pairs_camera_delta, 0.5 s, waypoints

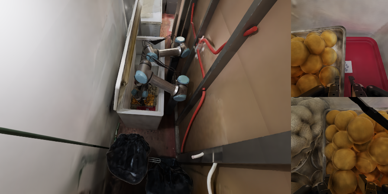R -39 -35 1838, 27 81 52, -18 58 -80, 57. L -19 111 1678, 38 56 74, -6 81 -58, 20. Camera 1851, 0 -45 -89

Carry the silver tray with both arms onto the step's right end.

R: position x=+2 y=+7 z=+4 rotation rx=+0.5 ry=+0.2 rz=+0.5 grip=-40 | L: position x=+4 y=+4 z=+10 rotation rx=+0.0 ry=+0.1 rz=+0.0 grip=-20
